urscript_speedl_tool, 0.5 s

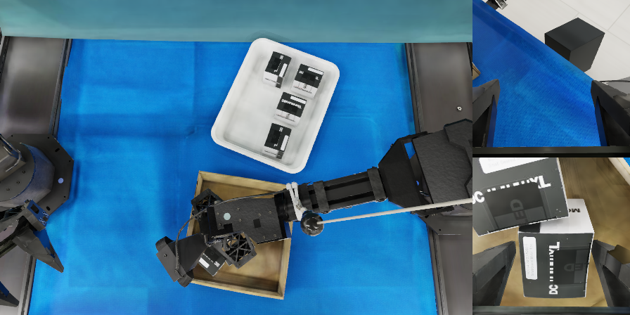R -19 755 58, 0 100 1, -59 -1 81, 60. L -292 554 -32, 53 56 -64, -77 1 -63, 70. Camera 800, 0 96 28, 100 -1 0

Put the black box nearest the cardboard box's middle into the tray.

speedl(in_tool([0.004, 0.003, -0.010, -0.01, 0.03, 0.00]), a=5) # right
rq_move(99) # right
speedl(in_tool([0.000, 0.000, 0.000, 0.00, 0.00, 0.00]), a=5) # left
rq_move(0) # left
